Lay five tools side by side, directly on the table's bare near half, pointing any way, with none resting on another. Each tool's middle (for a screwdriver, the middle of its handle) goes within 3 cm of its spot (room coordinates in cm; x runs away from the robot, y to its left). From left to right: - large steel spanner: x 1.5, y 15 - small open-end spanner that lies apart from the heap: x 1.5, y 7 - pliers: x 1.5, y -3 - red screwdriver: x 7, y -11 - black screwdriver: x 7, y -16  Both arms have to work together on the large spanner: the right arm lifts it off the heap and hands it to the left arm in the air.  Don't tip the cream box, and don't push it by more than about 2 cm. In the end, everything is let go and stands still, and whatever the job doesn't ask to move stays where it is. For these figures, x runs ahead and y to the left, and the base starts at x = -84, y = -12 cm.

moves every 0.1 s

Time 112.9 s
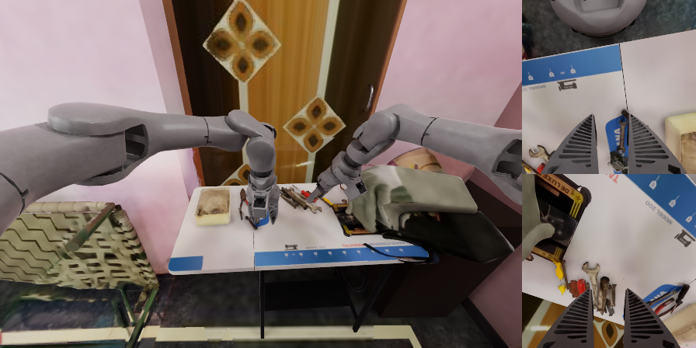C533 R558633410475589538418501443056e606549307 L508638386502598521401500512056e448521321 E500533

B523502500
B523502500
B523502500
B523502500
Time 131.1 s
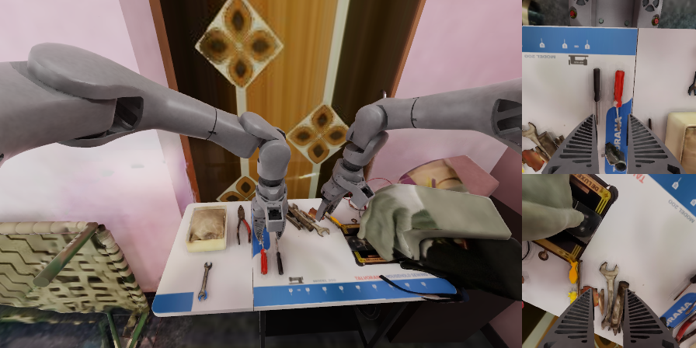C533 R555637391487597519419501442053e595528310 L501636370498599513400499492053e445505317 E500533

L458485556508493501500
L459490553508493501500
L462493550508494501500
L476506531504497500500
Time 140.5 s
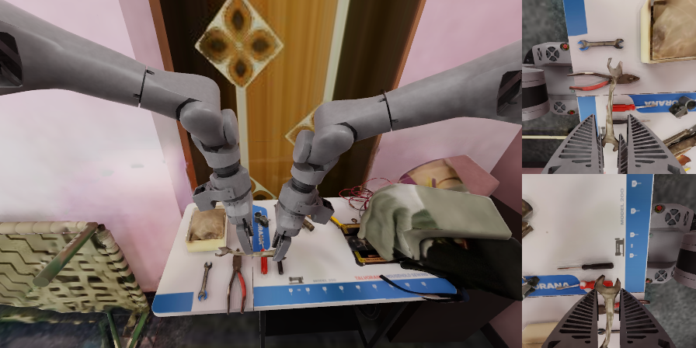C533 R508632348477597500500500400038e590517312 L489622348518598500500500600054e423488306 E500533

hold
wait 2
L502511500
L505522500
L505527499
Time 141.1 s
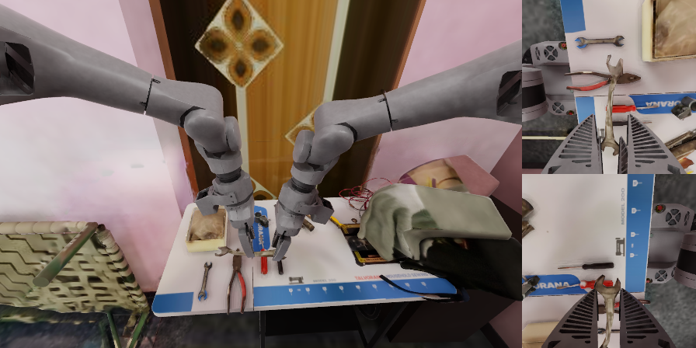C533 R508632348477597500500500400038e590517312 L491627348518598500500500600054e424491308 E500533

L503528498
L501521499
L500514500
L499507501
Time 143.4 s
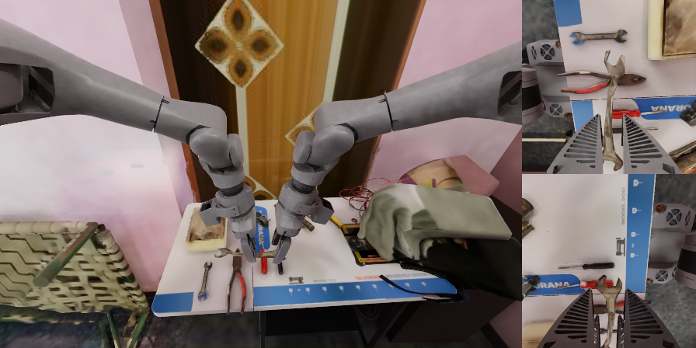C533 R508632348477597500500501400055e591516311 L491635347518598500500500600035e424495310 E500533

R514488500 L478503500
R529481502 L467502499501488500490
R540476503 L462501497501476500490
R547479504 L456502493501468500490
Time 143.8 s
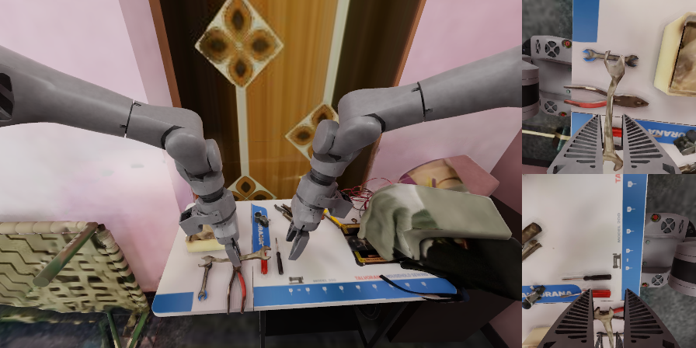C533 R521626347478598500501500400055e599512305 L478636346518598504478500597035e414497306 E500533

R549485505 L458501492501465500490
R537490504 L458502489500464500490
R525492503 L458502490500464501490
R512495502 L458502490500464501490
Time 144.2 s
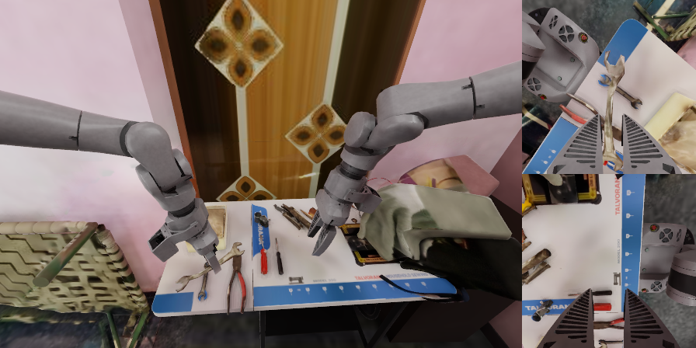C533 R535623348477597500500500400055e609510297 L461638341513599511433500574035e399501297 E500533

R503497501 L461499494501464500490
L461499494502464499490e465516465
L461498495502464500490e466519462
L461502492501463500490
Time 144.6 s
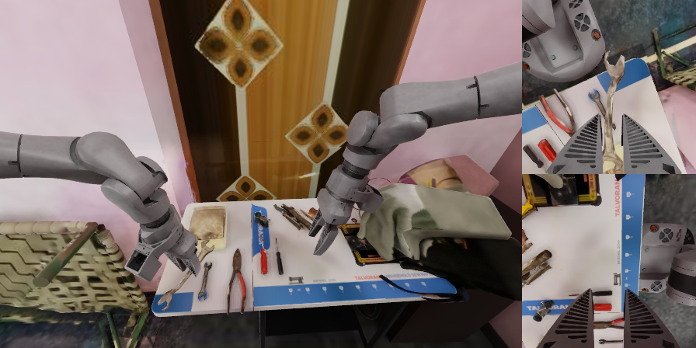C533 R535623348477597500500500400055e610510297 L448638338506598516407499538035e387506286 E500533

L461505491501463500490
L472522499501472499490
L482538507501482499490
L489539506500492500490
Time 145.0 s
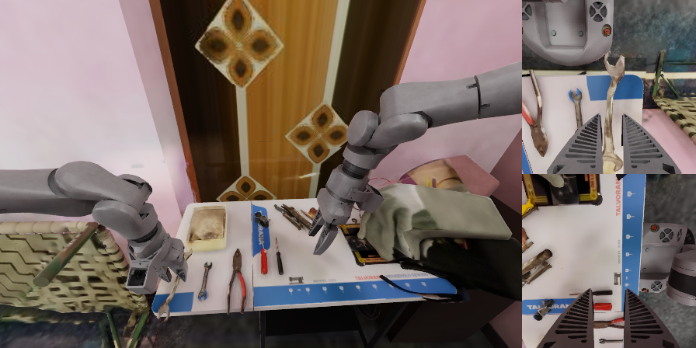C533 R535623348477597501500501400055e610510296 L436648337500598518400501498035e382513280 E500533

L494529504
L497518504e509499515
L497513503e508497513
L498502509502501501514
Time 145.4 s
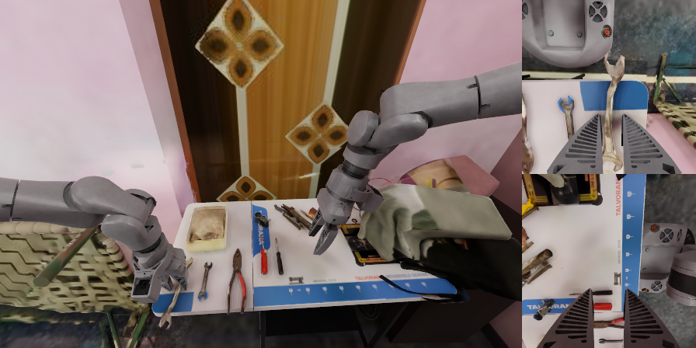C533 R535623348477597501500501400055e610510296 L435655336500599516400501497035e384514284 E500533

L498499509502500501514
L500500500500500500514 B500500500
L500500500500500500505
hold
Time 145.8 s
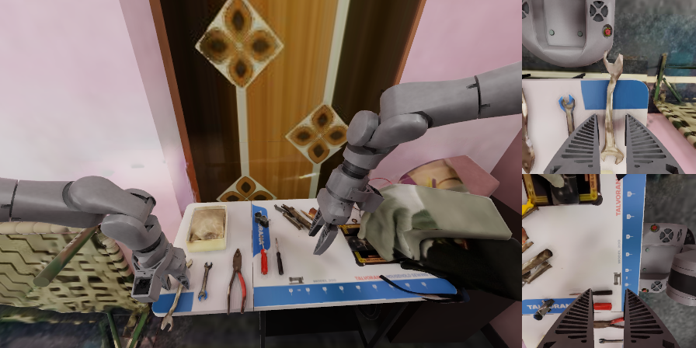C533 R535623348477597501500501400055e610510296 L436655337500599516400501497047e384515284 E500533

L499499502
hold
L499499502500500500460
L499499502500500500460
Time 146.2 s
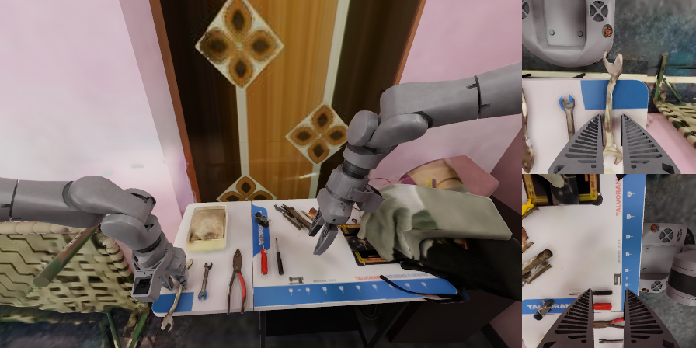C533 R535623348477597501500501400055e610510296 L435655337500599516400501497033e384515284 E500533

L500499501500500500468
L500499501501500500468
L500500501500500500468
L499498504
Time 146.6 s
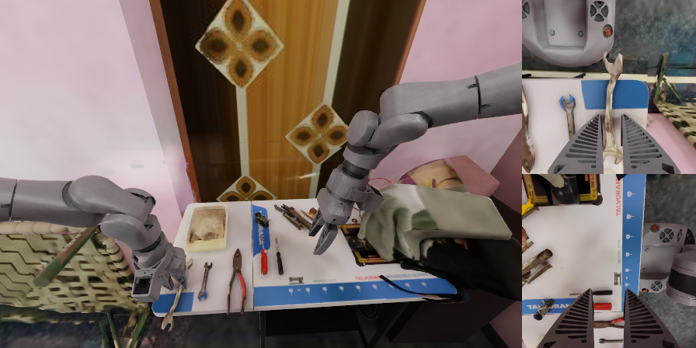C533 R535623348477597501500501400055e610510296 L435654337501599516400501497033e384514284 E500533

L498496506
L499497506
L498499507
L499502505
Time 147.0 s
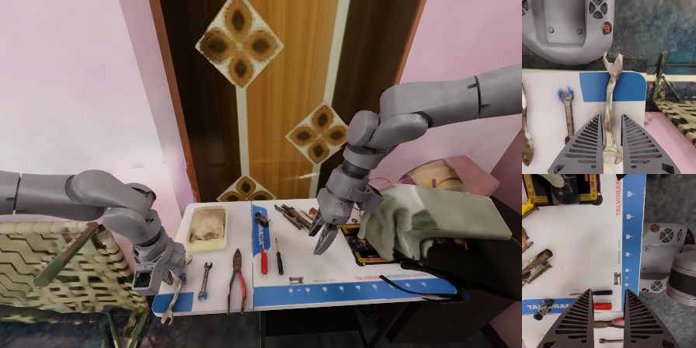C533 R535623348477597501500501400055e610510296 L435653340500599517400501497033e385513285 E500533

L500504502e505495507
L500504499500500500517e504496506
L500499503501500500517
L501499503501500500516
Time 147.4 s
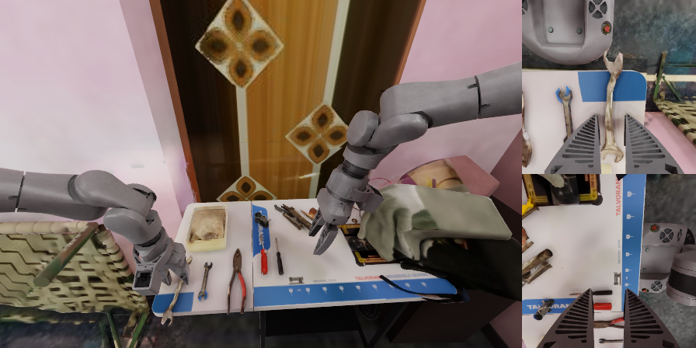C533 R535623348477597501500501400055e610510296 L434654340500599517400501497046e386512287 E500533

hold
hold
hold
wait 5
L499491499
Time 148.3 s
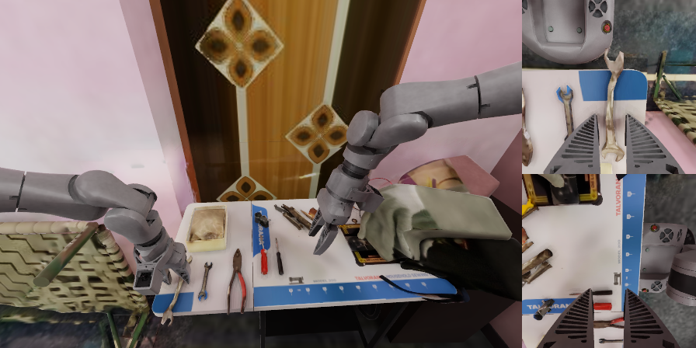C533 R535623348477597501500501400055e610510296 L435654341500599517400501497047e386512287 E500533

L500481499
L498462499
L497449497
L489444494
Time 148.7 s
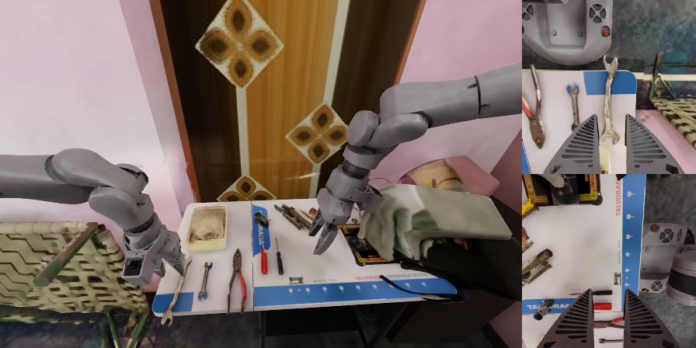C533 R535623348477597501500501400055e610510296 L433639339500599516400500497047e382508278 E500533

L483446490
L486458492e488497464
L491469495e494497475
L496477505
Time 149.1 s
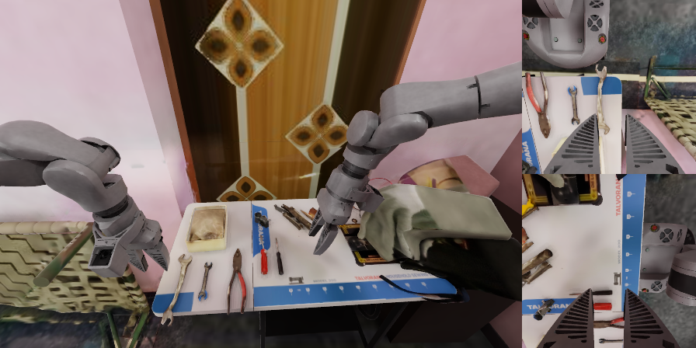C533 R535623348477597501500501400055e610510296 L427626335500599516400500497047e378507266 E500533

L499489505
L500498500
hold
hold
hold
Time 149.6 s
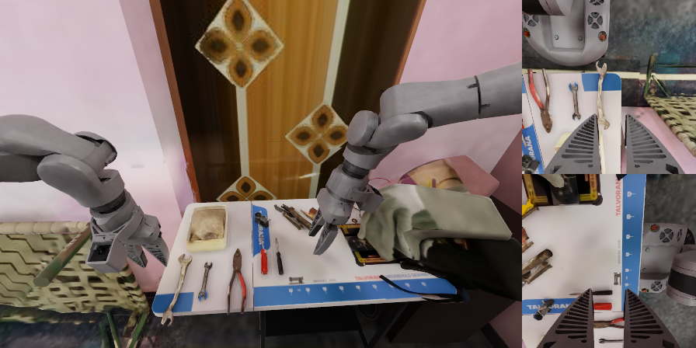C533 R535623348477597501500501400055e610510296 L427624336500598517400501497047e378507265 E500533

hold
hold
hold
hold
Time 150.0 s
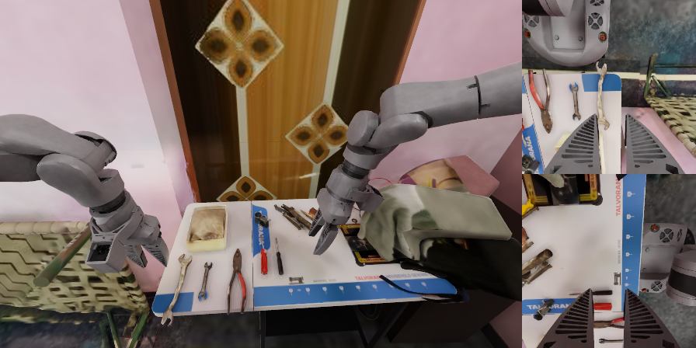C533 R535623348477597501500501400055e610510296 L427624335500599517400501497047e378507265 E500533

hold
hold
hold
hold
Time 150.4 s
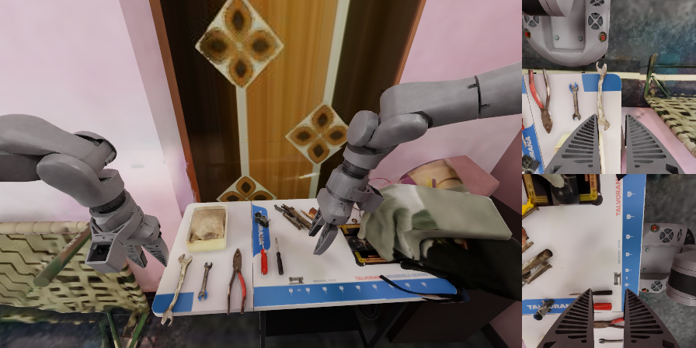C533 R535623348477597501500501400055e610510296 L427624335500599517400501497047e378507265 E500533

hold
hold
hold
hold
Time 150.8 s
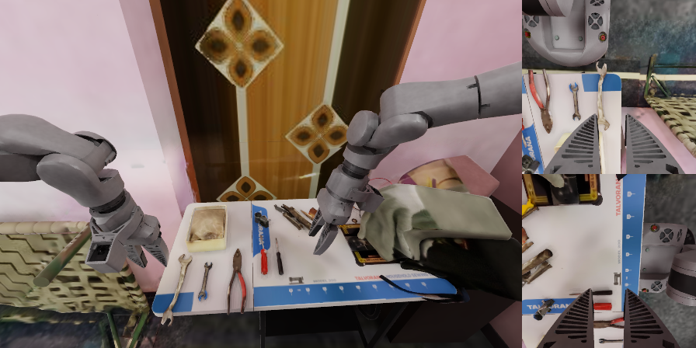C533 R535623348477597501500501400055e610510296 L427624335500599517400501497047e378507265 E500533

done
